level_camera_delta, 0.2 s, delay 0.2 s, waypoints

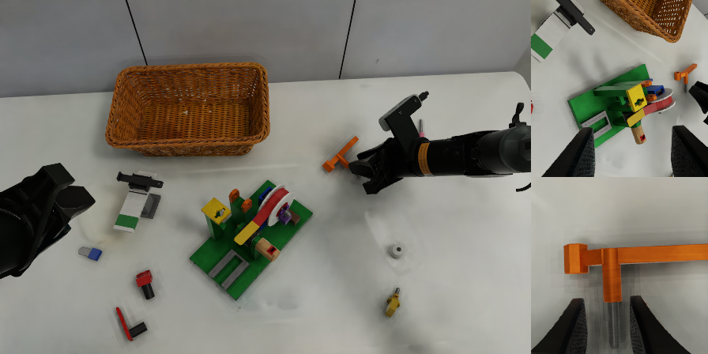R 173 645 423, -62 68 38, 63 15 76, 23. L -204 387 194, 27 72 64, 70 -60 38, 40. Camera 684, 0 85 52, 100 0 0

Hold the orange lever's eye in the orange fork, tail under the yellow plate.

R489513509501500498499 L501500500499500501499
